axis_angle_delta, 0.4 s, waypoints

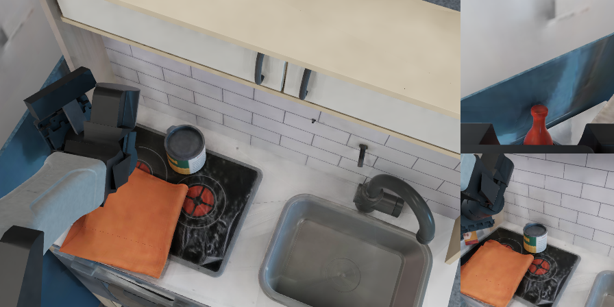R 388 182 38, 27 79 -54, 90 -41 -14, 31. Camera 116 -203 845, 40 17 -90, 38 -92 0

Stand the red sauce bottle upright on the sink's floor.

position: 0.7 -3.4 4.2; rotation: 0.05 -0.78 -0.63 7.4; gripper: 2.0
